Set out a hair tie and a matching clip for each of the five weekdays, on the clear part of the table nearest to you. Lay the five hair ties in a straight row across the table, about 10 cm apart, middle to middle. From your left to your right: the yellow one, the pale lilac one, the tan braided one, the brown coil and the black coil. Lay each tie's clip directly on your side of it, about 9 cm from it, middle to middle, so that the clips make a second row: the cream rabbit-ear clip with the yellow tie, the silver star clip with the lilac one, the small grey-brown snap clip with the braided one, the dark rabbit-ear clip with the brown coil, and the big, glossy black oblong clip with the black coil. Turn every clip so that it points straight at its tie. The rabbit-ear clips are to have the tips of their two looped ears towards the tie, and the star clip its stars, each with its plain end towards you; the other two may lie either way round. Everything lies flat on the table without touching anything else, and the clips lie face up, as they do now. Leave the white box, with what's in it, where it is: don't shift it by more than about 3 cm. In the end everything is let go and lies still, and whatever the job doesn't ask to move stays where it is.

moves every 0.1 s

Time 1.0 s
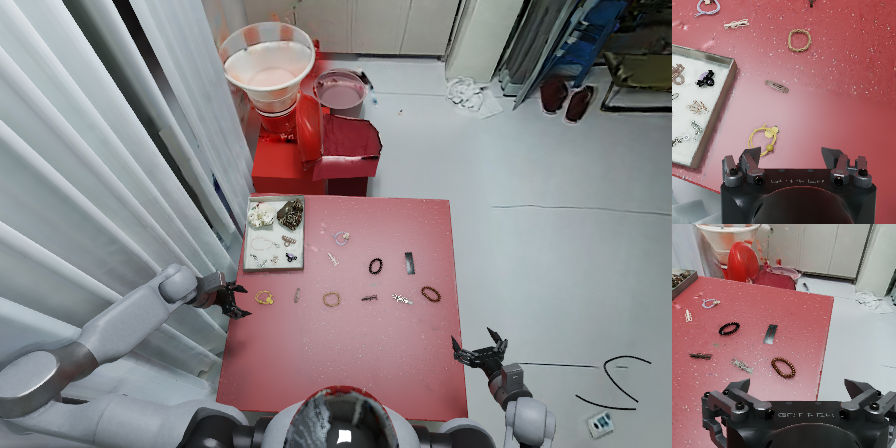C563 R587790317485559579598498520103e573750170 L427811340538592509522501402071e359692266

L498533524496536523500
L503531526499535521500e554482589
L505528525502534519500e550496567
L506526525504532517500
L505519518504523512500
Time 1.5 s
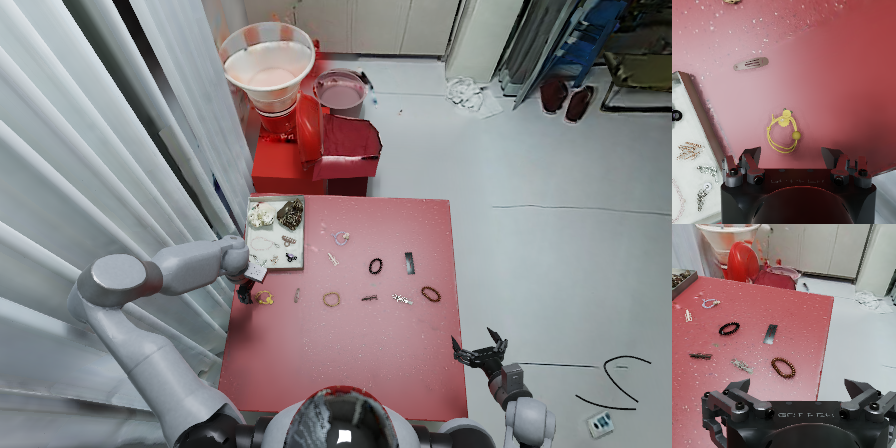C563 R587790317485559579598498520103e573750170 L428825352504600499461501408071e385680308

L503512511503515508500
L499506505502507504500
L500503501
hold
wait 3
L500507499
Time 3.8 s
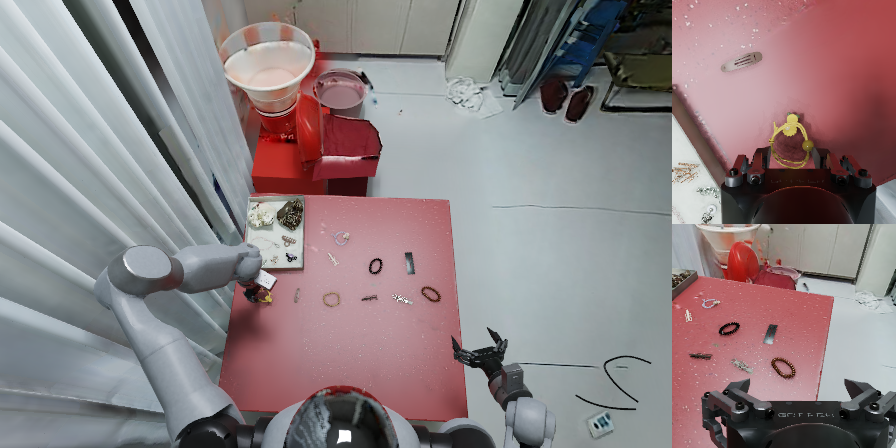C563 R587790317485559579598498520103e573750170 L429835353499600501453501412047e393685315

L501487499
L501496499
L500500498
hold
hold
L506500492500502500490
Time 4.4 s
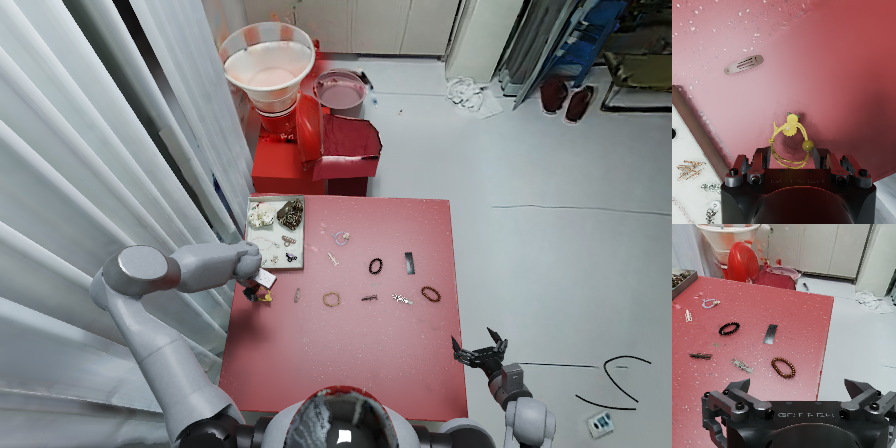C563 R587790317485559579598498520103e573750170 L430833352499600501452501412047e392683314

L513500485500504500490
L530499469499508500490
L542499458499512500490
L552499448499514499490
L553499446500514499490
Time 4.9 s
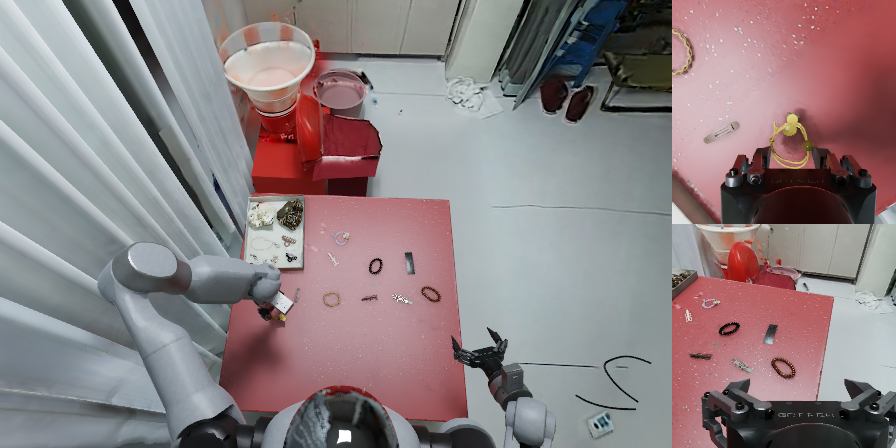C563 R587790317485559579598498520103e573750170 L446833335498600502439501421047e397682317

L549507449499514499490
L543514454498512499490
L523519474499507500490
L509520491
L500513502501500500515
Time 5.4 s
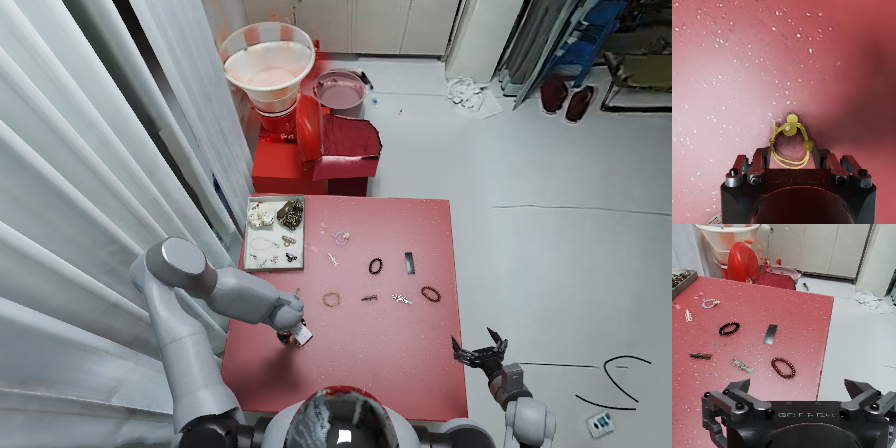C563 R587790317485559579598498520103e573750170 L458840319499600500429500430048e407689323

L500505504501499500515
L500501502500500500512
L500501502e506497502
L501500502e506497502
L501500503
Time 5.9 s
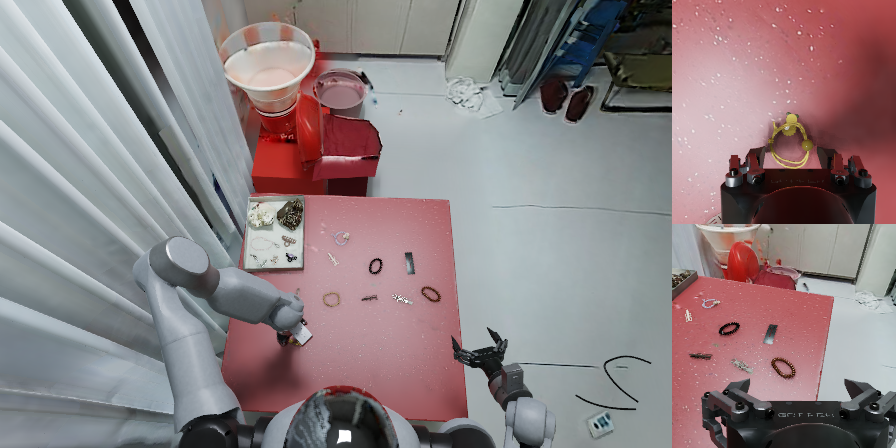C563 R587790317485559579598498520103e573750170 L458841320499600500429500430060e408689324

L501500503
L501500502
L501500502
L501500502
L501500502
L501500502
L501500502
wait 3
L500489500
L500479500
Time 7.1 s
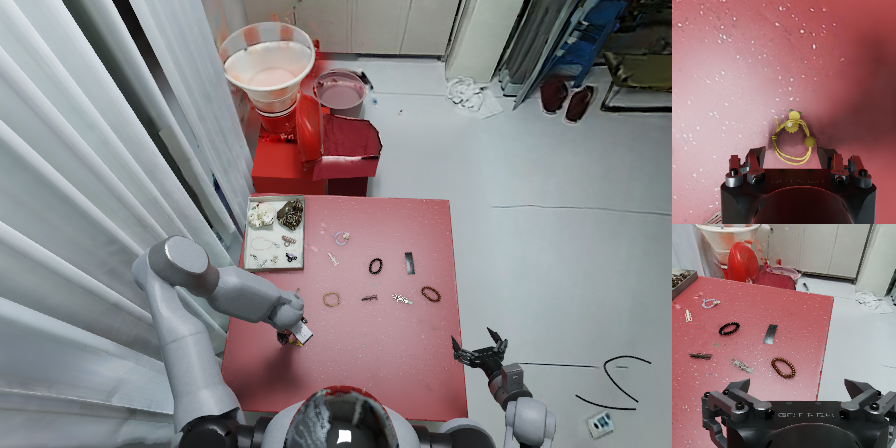C563 R587790317485559579598498520103e573750170 L458838321499600501429500430060e409687324

L500473518500514500470
L500473535500528500470
L498482555502535500479
L496492559501539501494
L494496559501538501500
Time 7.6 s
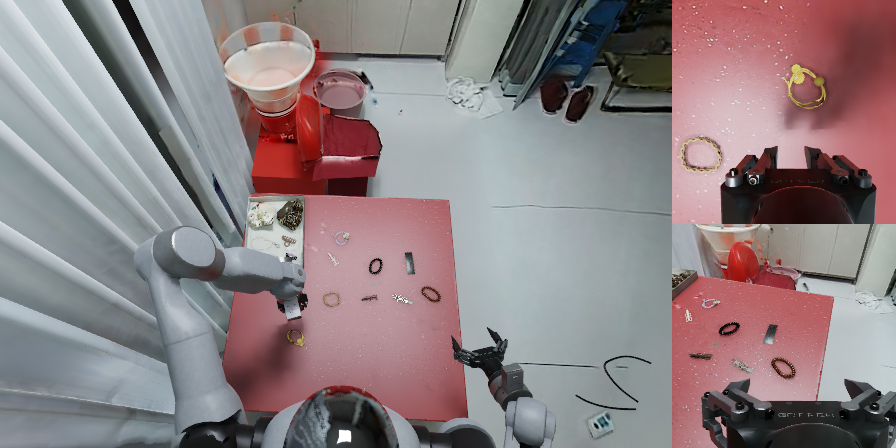C563 R587790317485559579598498520103e573750170 L460829340501600500402501481031e416675324

L496495560501536501500
L496496545501526501500
L498498531502516500500e500506502
L497500512500507500500e495506500
L500500503
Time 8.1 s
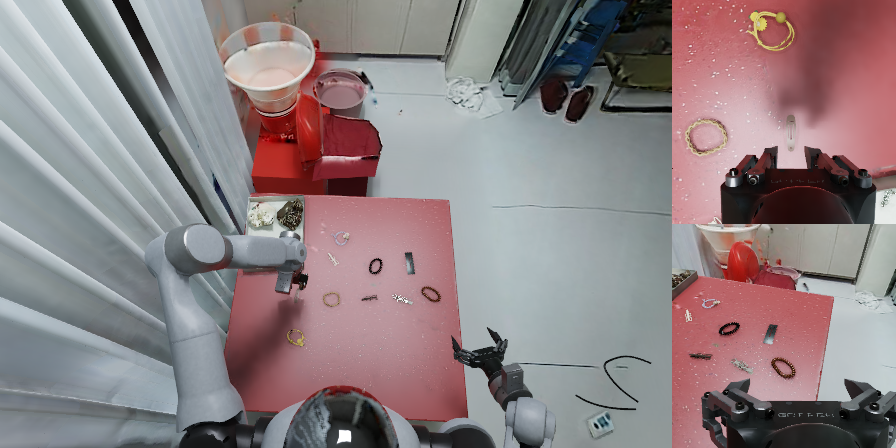C563 R587790317485559579598498520103e573750170 L459828357500600501401500516031e420675325

hold
hold
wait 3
L499507499
L498513497
L497522494
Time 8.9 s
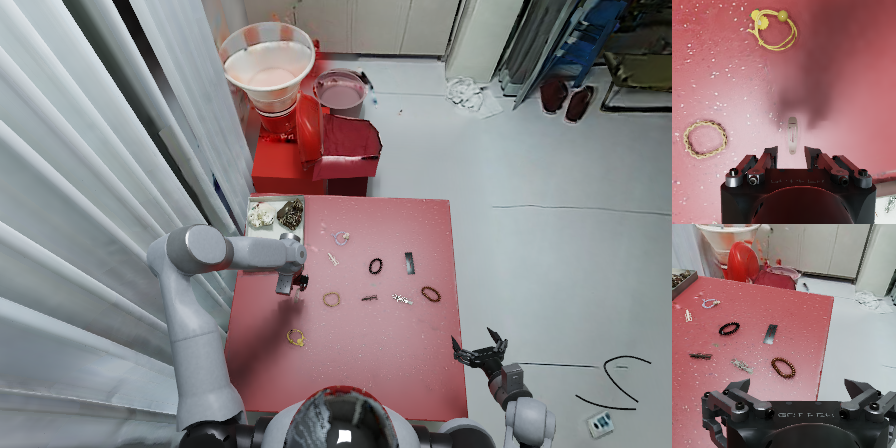C563 R587790317485559579598498520103e573750170 L460831356501600501401501516031e420678326

L497529493501499500500
L497525493
L498518495
L499509501e496511501
L499505501e495508500
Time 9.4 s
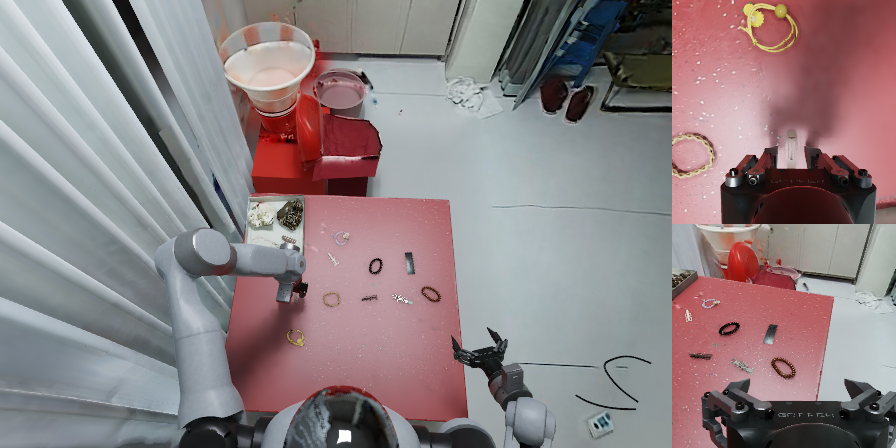C563 R587790317485559579598498520103e573750170 L459841354501600501401501515031e420685328

L500503501
L499504500
L499504499500500501494
L499504499500500501494
L498504499500500501488
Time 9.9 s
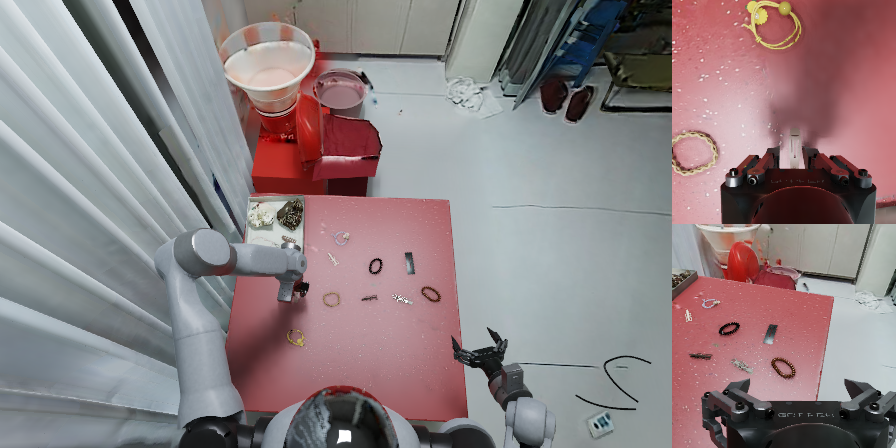C563 R587790317485559579598498520103e573750170 L460841354501600501401501515025e420686328

L496504499500500501488
L495503499500500501488
L494503498500500501490
L494502498500500501492
L495502498500501501493
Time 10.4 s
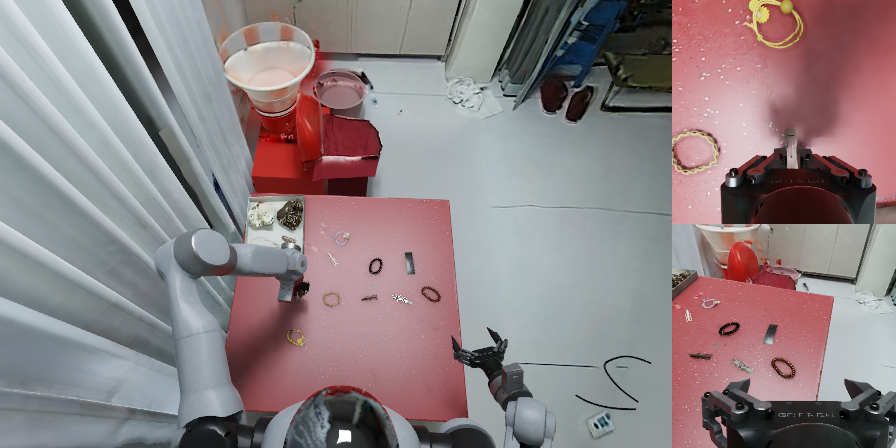C563 R587790317485559579598498520103e573750170 L460841355502600502401501515012e419686327

L495502498500501501495
L495502498500500501495
L495493498499500501504
L495483498
L498477500
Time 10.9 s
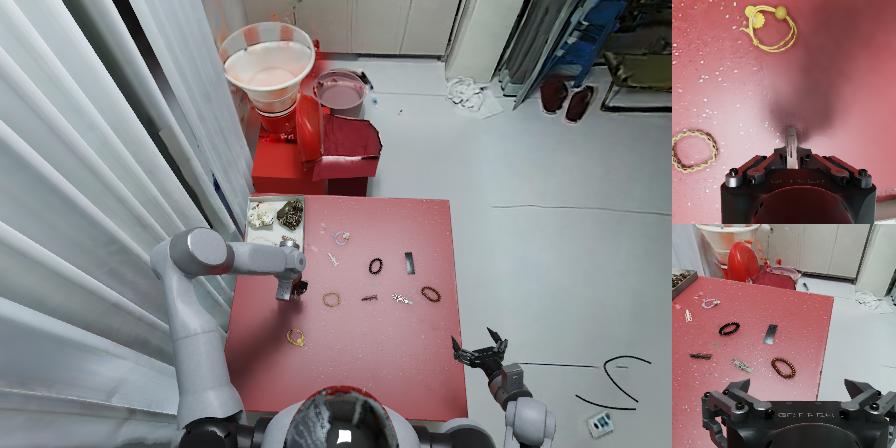C563 R587790317485559579598498520103e573750170 L458837355501600501401500515012e418683327

L500477499
L501487497
L501496498
L500500497
hold
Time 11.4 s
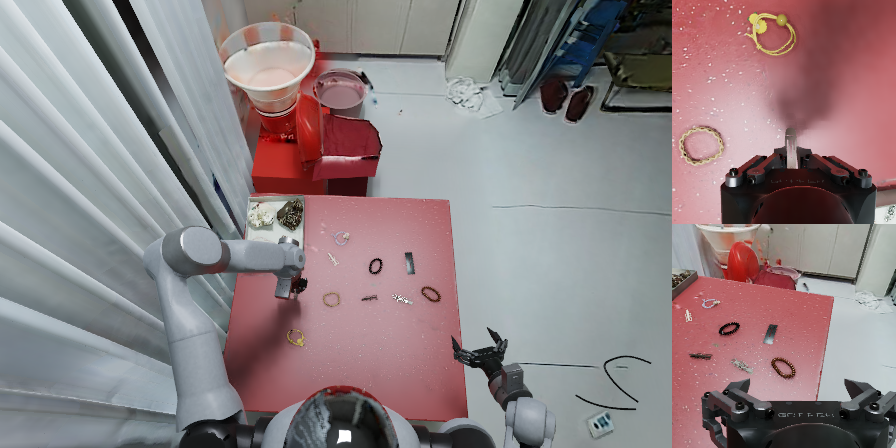C563 R587790317485559579598498520103e573750170 L459832354501600501401500515012e417679325

hold
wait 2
L506500492
L513500484501499500500
L531500465500499500500
L543500451499499500500
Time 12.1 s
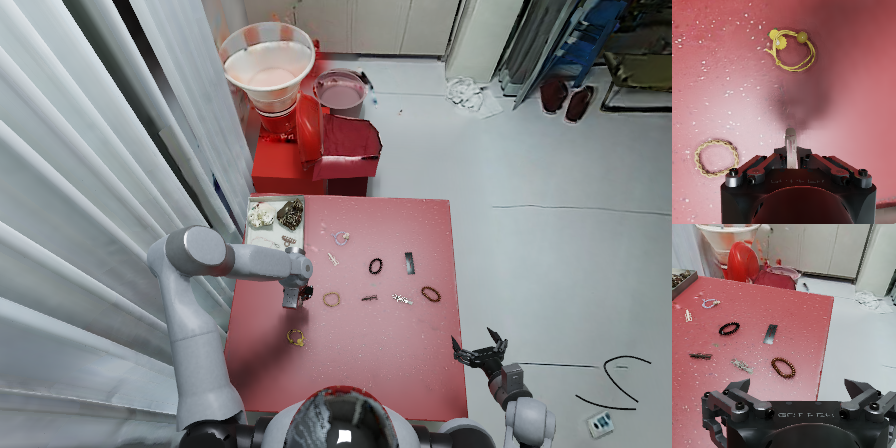C563 R587790317485559579598498520103e573750170 L466832346500600503401500512012e420679326

L551500442499499499500
L550501439e517518508
L551501437498499500500e518526509
L552500437
L552500440499499499500
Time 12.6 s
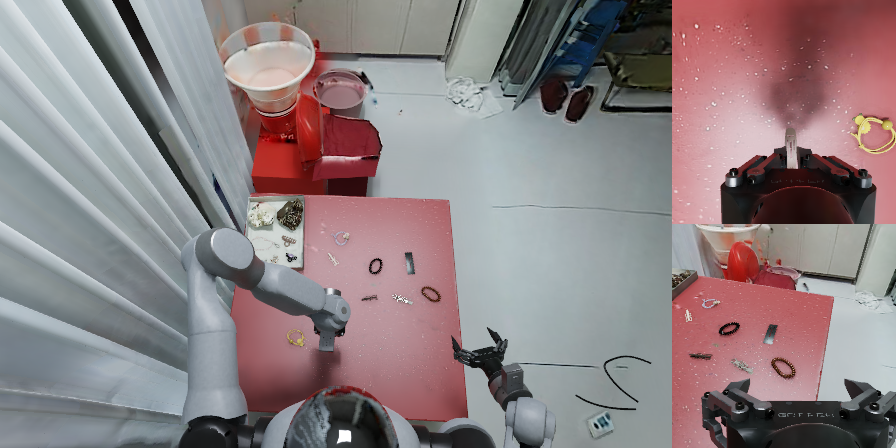C563 R587790317485559579598498520103e573750170 L490832316500600502400500507012e433688330

L551500441500499499500e534536508
L546507444499499500500e533544505
L543513448
L525519473
L509522494
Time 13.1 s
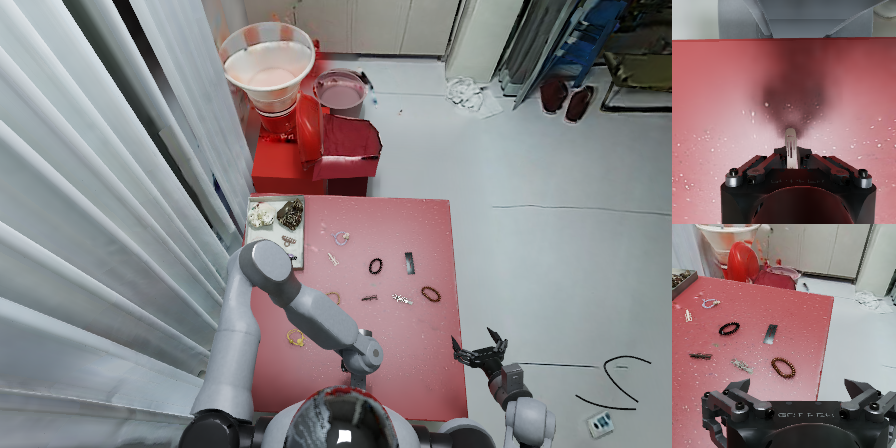C563 R587790317485559579598498520103e573750170 L508838294500600501400500506012e449705331

L500515505501499500514e496517499
L500506501500499500513e494513499
L501501500500499500510
L501501501
L502501501
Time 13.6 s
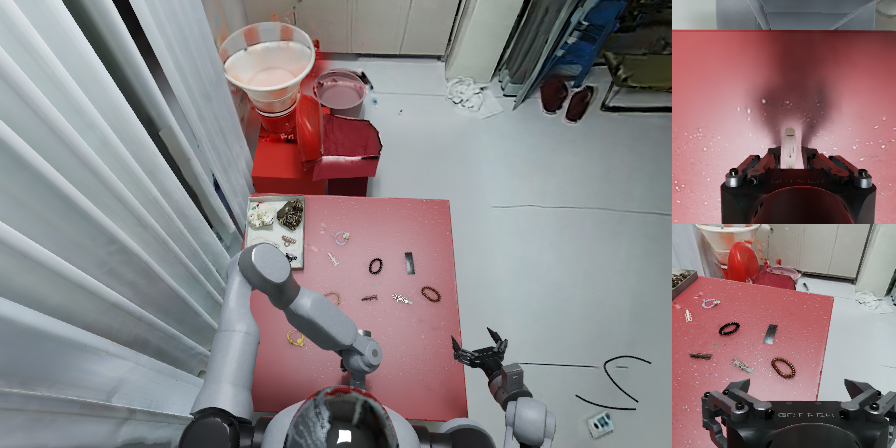C563 R587790317485559579598498520103e573750170 L508841294500600501400500505024e447708331

L502501501
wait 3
L501490500
L501479500
L493473522500497499540
L484474544500493499540
L477483565501490500537
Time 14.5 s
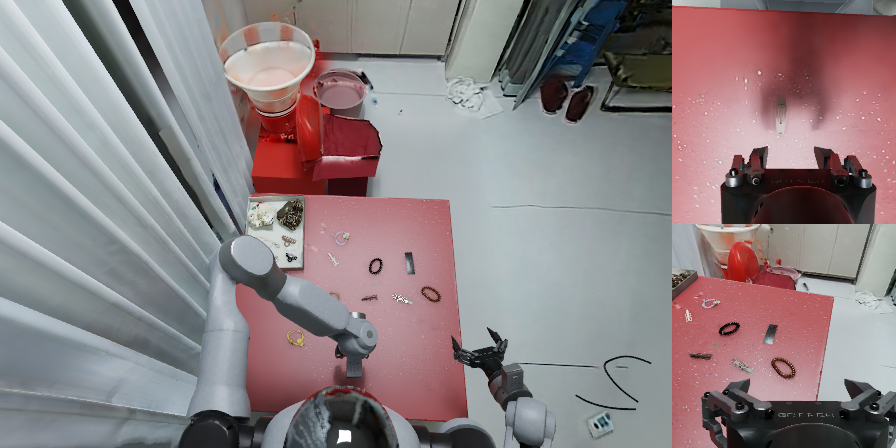C563 R587790317485559579598498520103e573750170 L504831306500600501400500499059e438700332

L477492569501490500519
L475496574501488500508
L474496574501488500500
L475496573501489500500
L475496571501489500500
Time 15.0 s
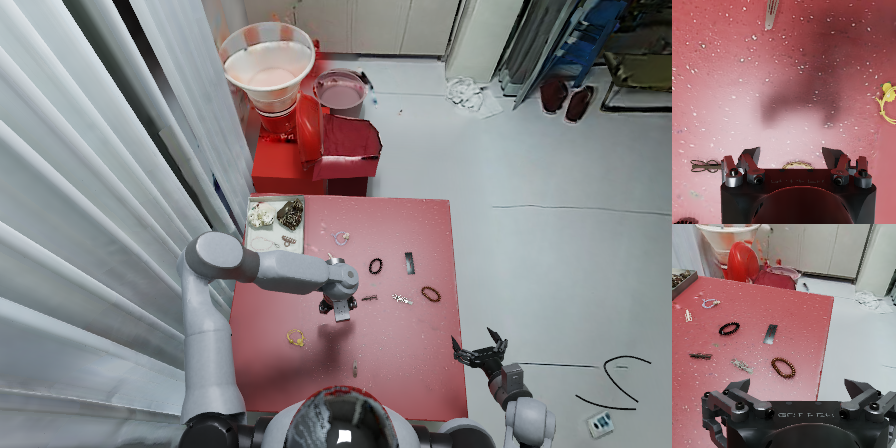C563 R587790317485559579598498520103e573750170 L493828340500600501402501482072e424695330

L481497553501491501500
L486498537501494501500
L495499516
L498500506
hold
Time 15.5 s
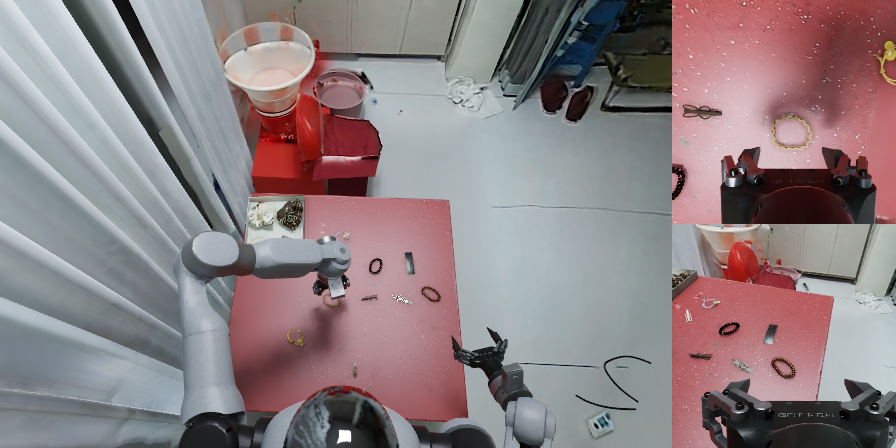C563 R587790317485559579598498520103e573750170 L489828353499600502403500475072e423695330

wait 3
L500506499
L500512498
L500523496
L499530494500499500500
L498526494
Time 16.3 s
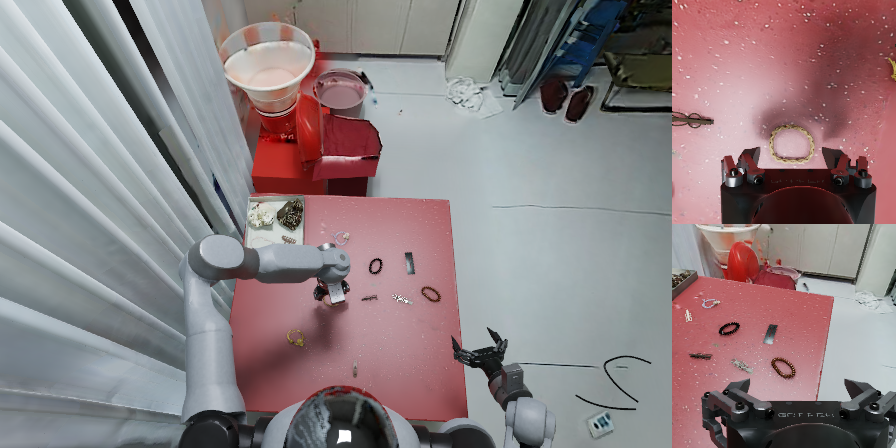C563 R587790317485559579598498520103e573750170 L489837351500600501403500474072e424700330

L499518498e510503502
L501509501501501500460e510496502
L499504502501501500460
L499501502501500500460
L499501501500500500460
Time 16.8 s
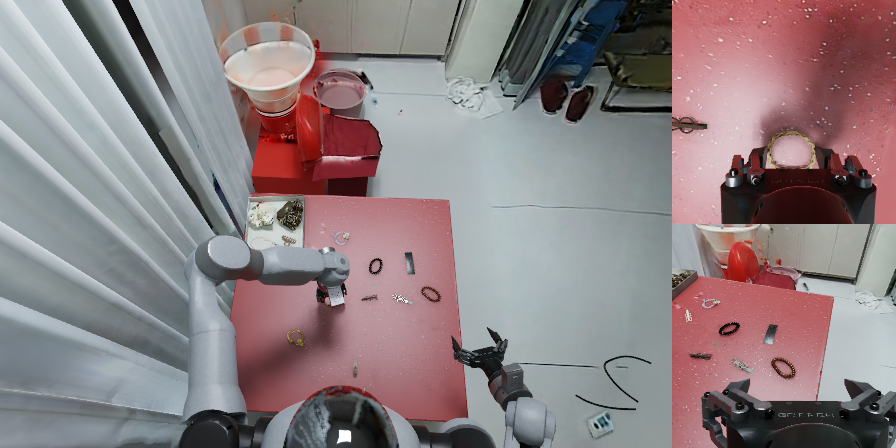C563 R587790317485559579598498520103e573750170 L489841351500600501403501474055e427701330

L499492501500500500460
L499483501500500500460e500483500
L500477500e499479499
L500478499
L500488497
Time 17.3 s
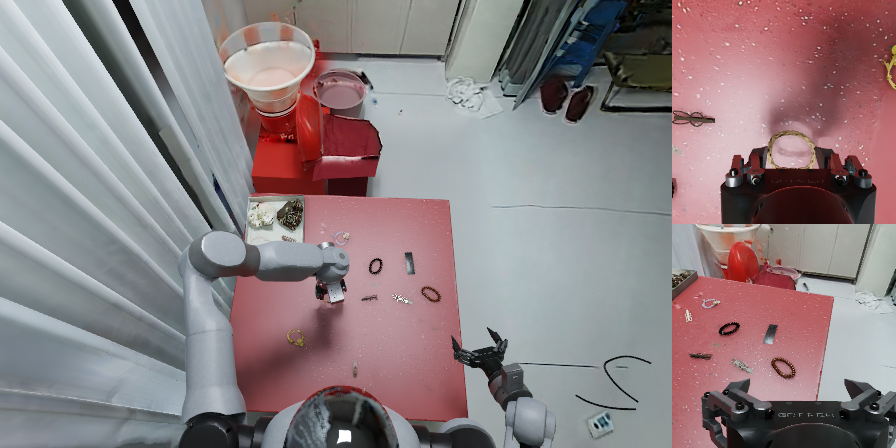C563 R587790317485559579598498520103e573750170 L489833351500600501403501474055e426695330

L501496499
hold
hold
L505500492
L510500485
L522500467
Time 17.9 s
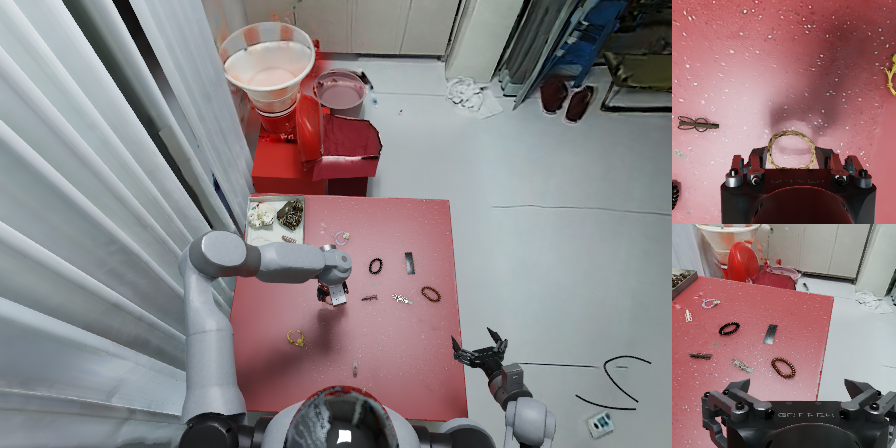C563 R587790317485559579598498520103e573750170 L491832348500600502404501473055e427694330

L530500453
L537500442
L537500440
L532509448
L526518456
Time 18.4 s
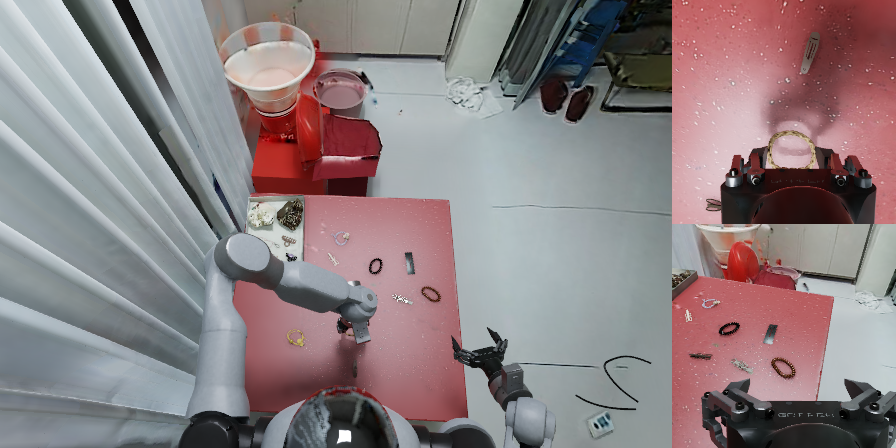C563 R587790317485559579598498520103e573750170 L507835322500600502404501474055e438699332

L514521477
L505519492
L499512503501500501514e500512499
L499505502501500501513e499507500
L501501500500500500510
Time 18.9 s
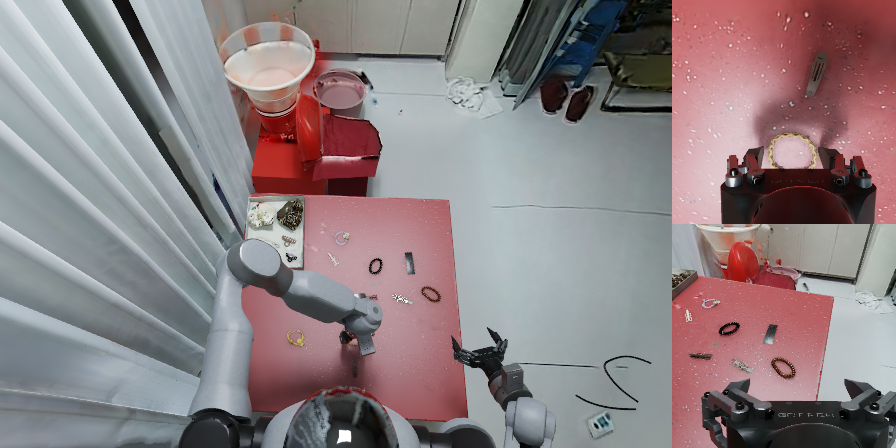C563 R587790317485559579598498520103e573750170 L509841317500600501403500474065e442706332

L500500502
L500500502
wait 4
L500491501
L500483500
L496475516500498499467
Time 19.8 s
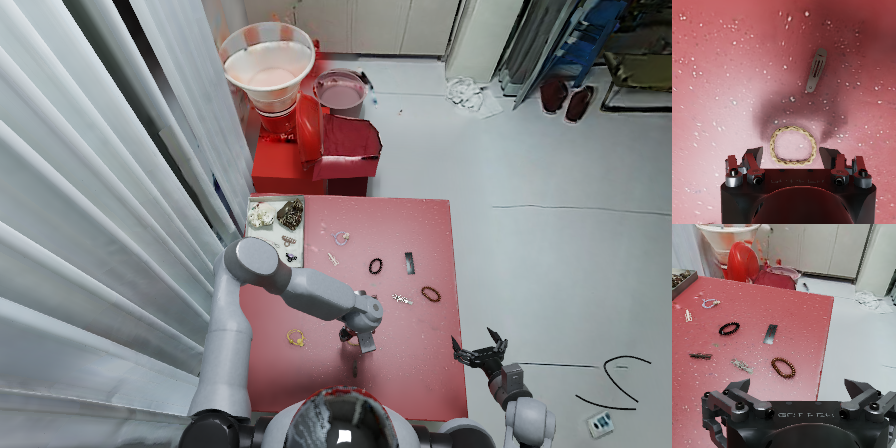C563 R587790317485559579598498520103e573750170 L509836319500600501403500474061e441703332

L490471531500496499467
L483480552501494500476
L482492560501493500493
L478498566501491500500
L477498568501491500500
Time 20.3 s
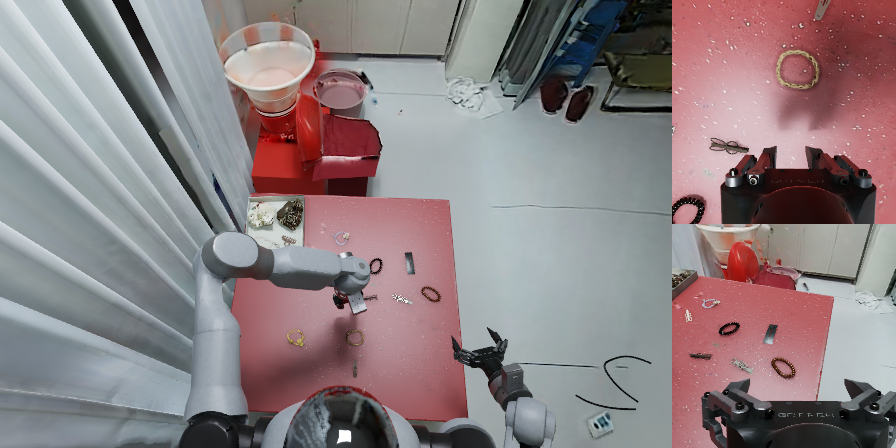C563 R587790317485559579598498520103e573750170 L501830345500600501407501464034e432697331

L477497568501491501500
L478497568501491501500
L478498567501491500500
L479498567501491500500
L481497564501491500500
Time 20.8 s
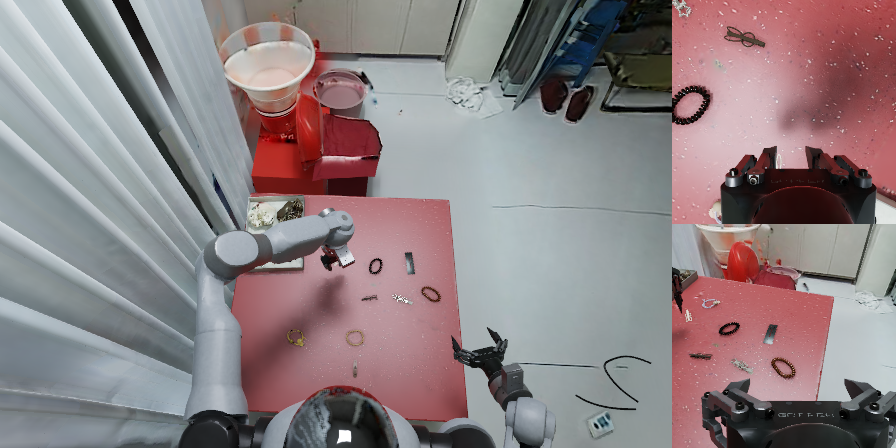C563 R587790317485559579598498520103e573750170 L491828378499600501413500451034e433701331

L482497561501492500500
L486498545501494500500
L491498531501495500500
L498499514
L501500505
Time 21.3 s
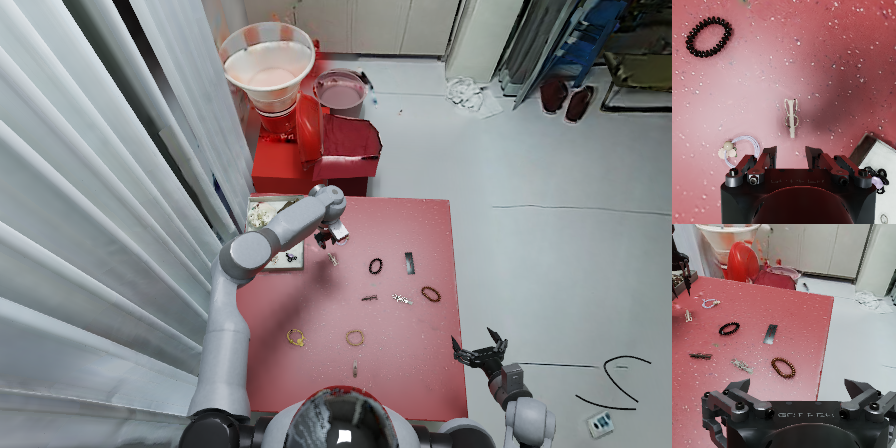C563 R587790317485559579598498520103e573750170 L486827395499600502417500445034e439706332

L502501499
L503501498
L503501498
L503501498
L503501498
L503501498
L502501499
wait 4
L501506498
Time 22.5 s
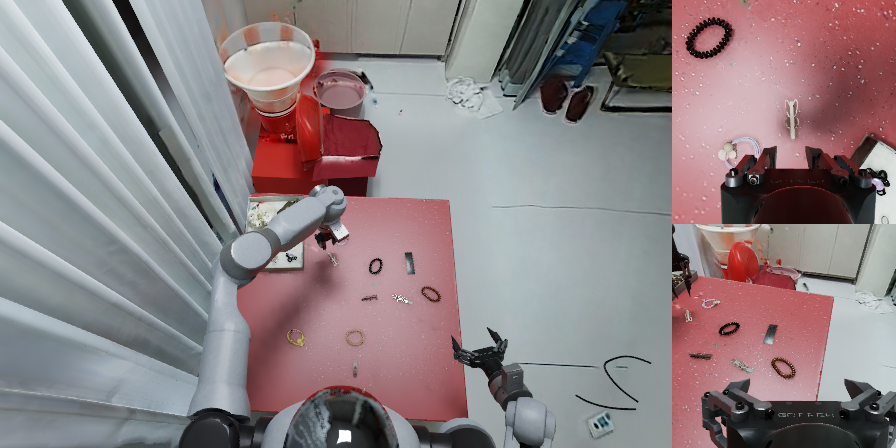C563 R587790317485559579598498520103e573750170 L486828394499600501417500445034e439707331

L501512497500498500500
L500523495500496500500
L499529495500496500500
L497525495500497500500
L498517499
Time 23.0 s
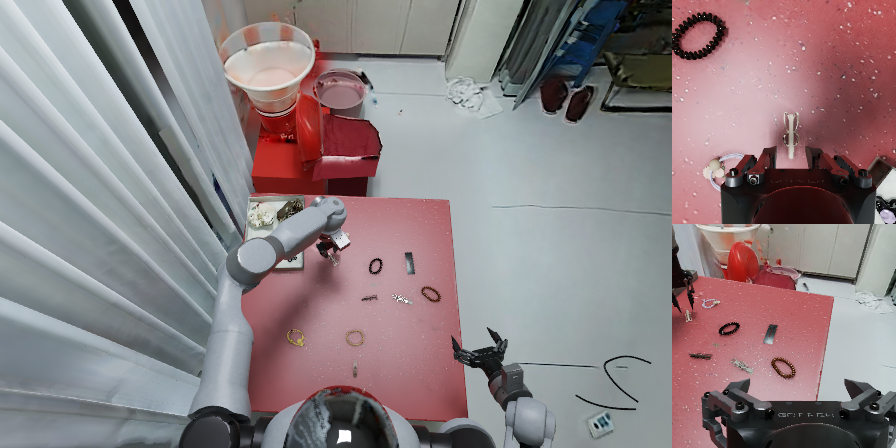C563 R587790317485559579598498520103e573750170 L487839391500600501419501441034e441713331

L498508502
L498505501
L498502502500499501467e506497501
L498502502500499501467e506497501
L496502501501500501479
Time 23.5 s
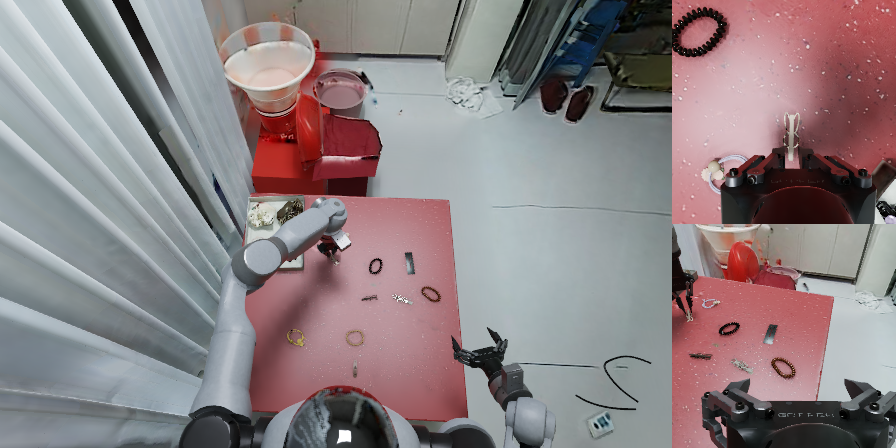C563 R587790317485559579598498520103e573750170 L488841392500600501420501440016e443714331

L496502501501500501486
L496493500500500501486
L495484500500500501486
L497477501
L498476500
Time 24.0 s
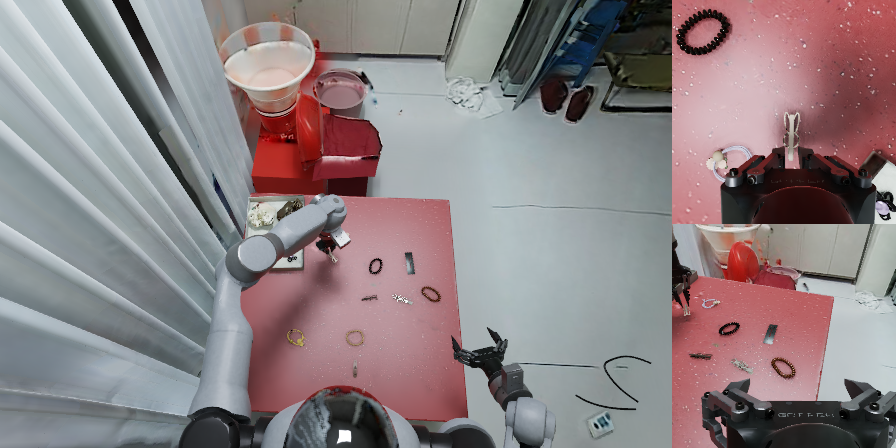C563 R587790317485559579598498520103e573750170 L487834392499600502420501440016e441710331

L500487499
L499496499
L498500499
L498500499
L498500500
L498500500
L498500500
L498500500
L498500500
L498500500
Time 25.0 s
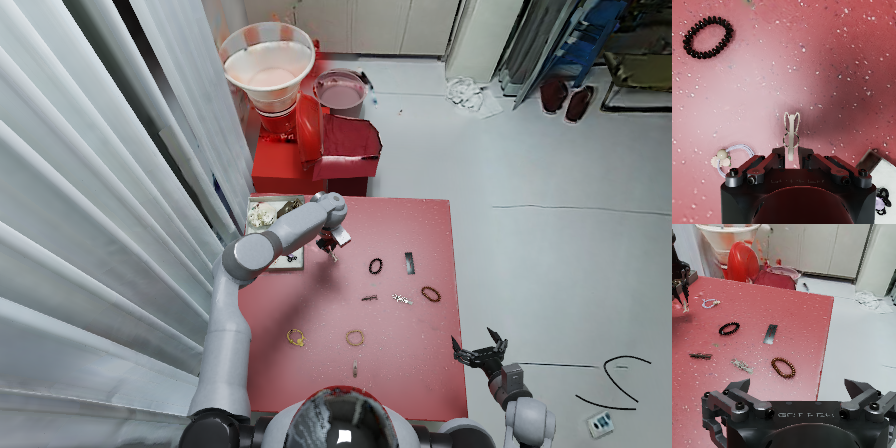C563 R587790317485559579598498520103e573750170 L487832392499600502420501440016e439707331

hold
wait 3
L497500491500494500490
L495500483500488500490
L492500464499477499490
L492500449499468499490
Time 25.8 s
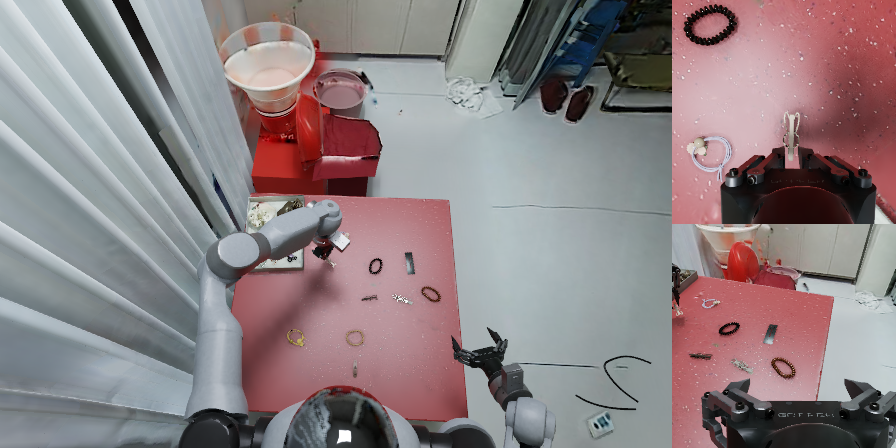C563 R587790317485559579598498520103e573750170 L482832383499600502441501419016e431704331

L489500438499465500490
L492500434499464499490
L492500433499463499490e477471493
L491501433499462499490e509440500
L480499433500458502490e516436500
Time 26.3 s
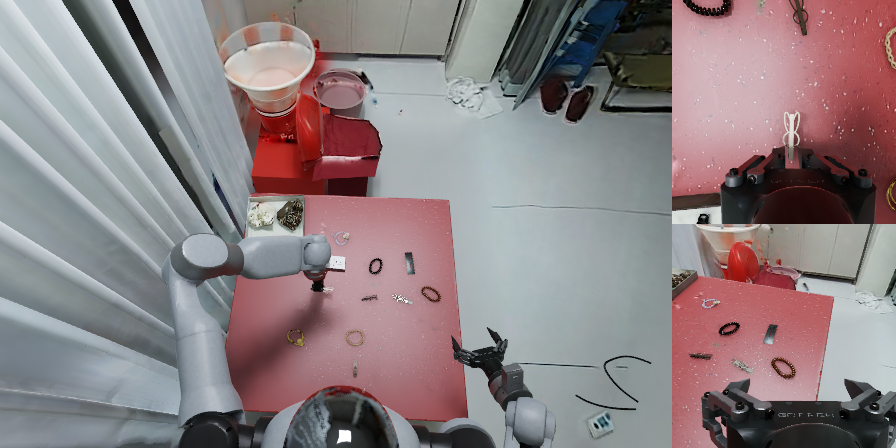C563 R587790317485559579598498520103e573750170 L480832356503600500498500400015e416695328

L468500425500450504490e500452494
L461501416499444505490e480472489
L459500408498440506490e469485486
L457499403497439506490e463494484
L459498399495440506490e458504482
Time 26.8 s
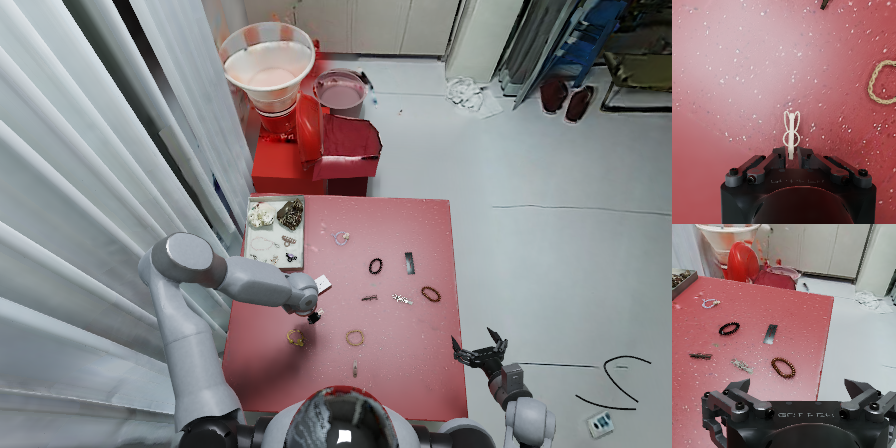C563 R587790317485559579598498520103e573750170 L471832329503600502567500426015e409687324

L461498401495443505490e455515480
L471499409496452503490e457523479
L483506428497463500490
L490512443498468499490
L493518467499482500490
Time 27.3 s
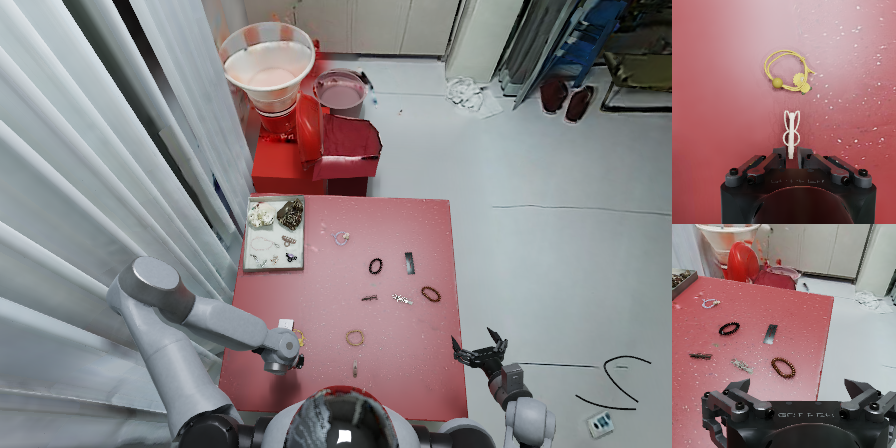C563 R587790317485559579598498520103e573750170 L459836294500600499600500493014e392698316

L498521486499496500490
L500514501500500500514
L498506503500500501509e510499507
L500502502501500501507e509496506
L499501503
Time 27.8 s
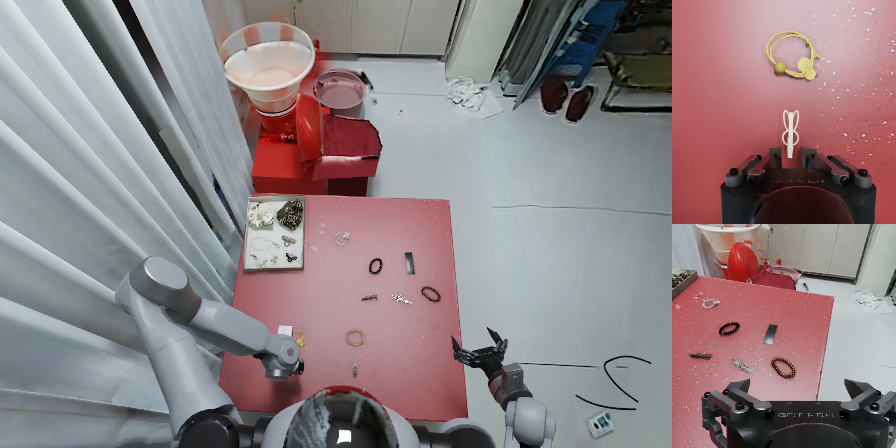C563 R587790317485559579598498520103e573750170 L459840292500600499600500496022e394702317

L499501501
hold
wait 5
L499491501
L499482501
L508475519502500499540
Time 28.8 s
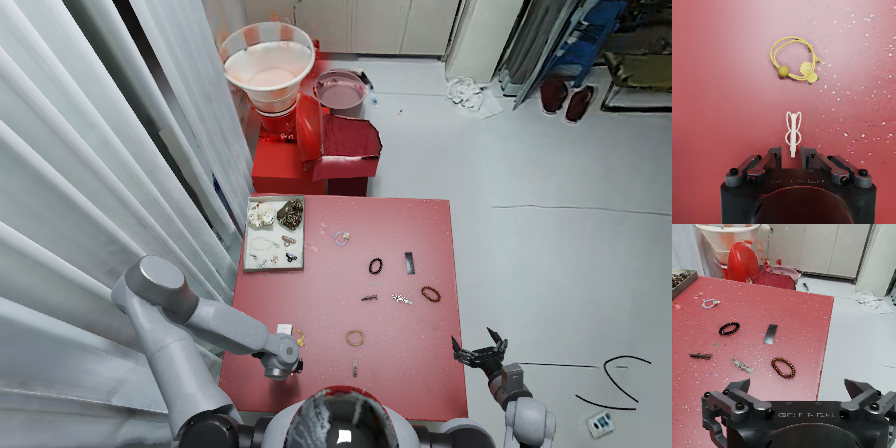C563 R587790317485559579598498520103e573750170 L459836293499600499600501495028e394699317

L516473538504500499540
L522482559508499499540
L524493567509499500529e509503507
L523497570509498500518e511509508
L524498571509498499508
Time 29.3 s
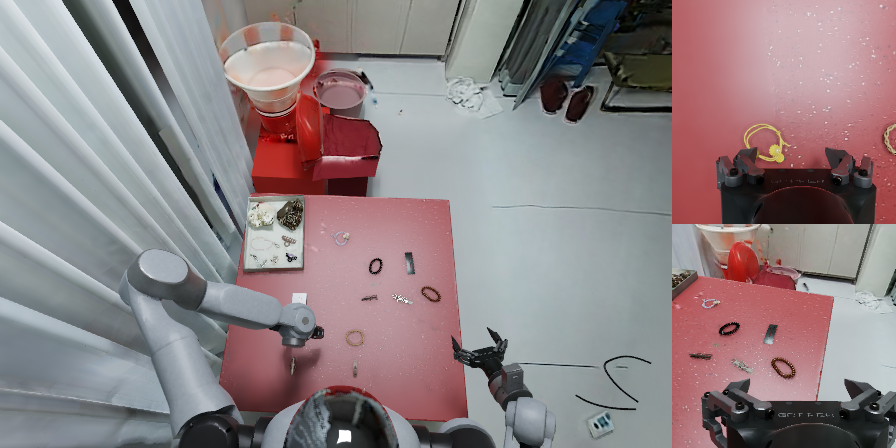C563 R587790317485559579598498520103e573750170 L470830322500599512600500496080e398697320

L523498570509498500500
L523498570509498500500
L523497570509498500500e519511510
L523497571509498500500e519514509
L523498570509498499500
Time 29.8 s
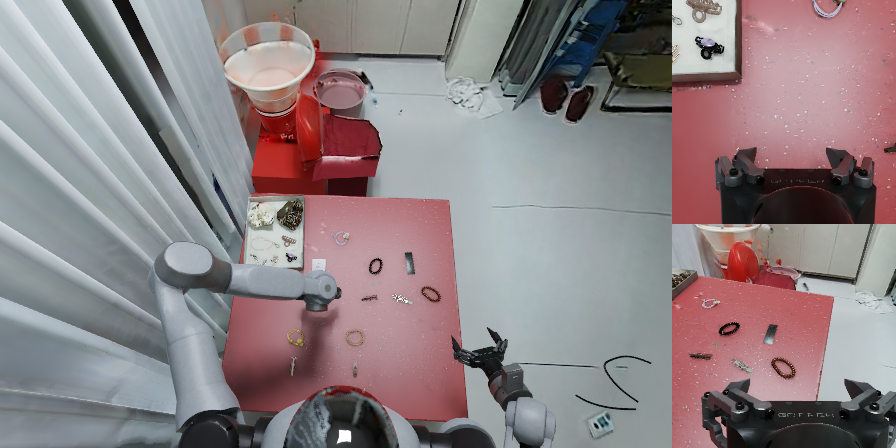C563 R587790317485559579598498520103e573750170 L483829356500596527600501498080e410700326

L522497571509498500500
L521497571508498500500
L523496571509498500500
L520496568509497500500
L519497564508498500500
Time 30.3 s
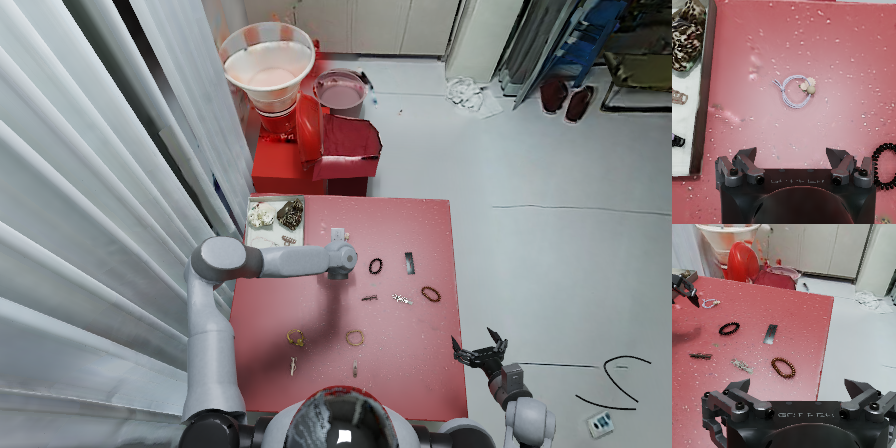C563 R587790317485559579598498520103e573750170 L496828389499591541600501500080e425704330

L512497549506498500500e520515503
L507497534504498500500e512513501
L503500515
L502499505
hold
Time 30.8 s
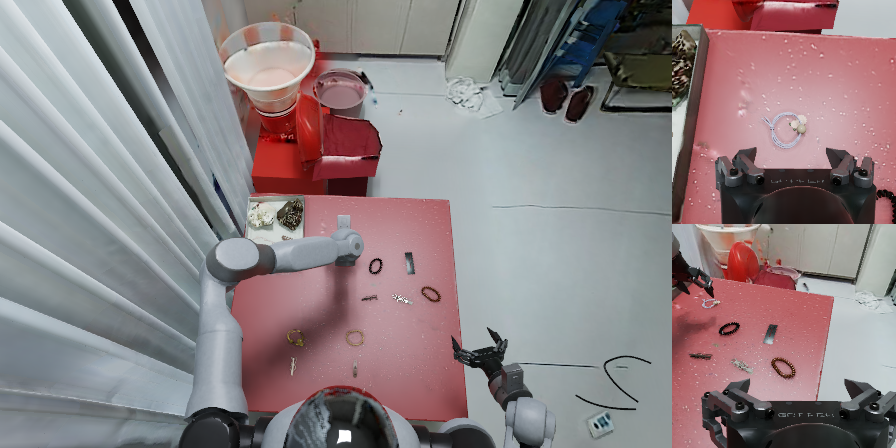C563 R587790317485559579598498520103e573750170 L499828401498589545600501502080e432709331

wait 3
L500506506
L499512511
L497522518500498500500
L495528523501497500500
L493525519501497500500
